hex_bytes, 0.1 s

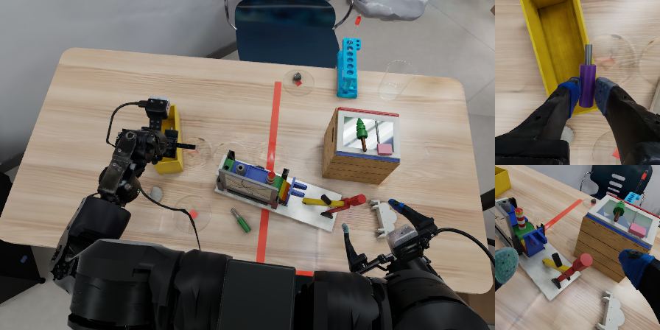R 227 652 170, -38 26 89, 89 -15 43, 93. L -191 755 376, 7 87 48, 99 0 -13, 14. Camera 863, 0 92 39, 100 0 0

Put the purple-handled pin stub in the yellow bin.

8008008008008008000008077DD8358158137F8FFF
